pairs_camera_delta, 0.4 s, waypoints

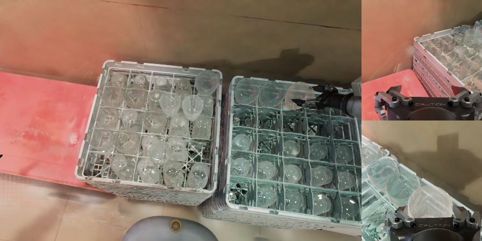R 436 -96 910, -38 -26 89, 83 -52 21, 87. L -560 73 748, 52 -36 77, 79 55 -27, 101. Camera 1667, 0 -37 -93

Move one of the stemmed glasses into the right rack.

R: position x=+1 y=+5 z=+24 rotation rx=+0.0 ry=+0.1 rz=+0.1 grip=-14
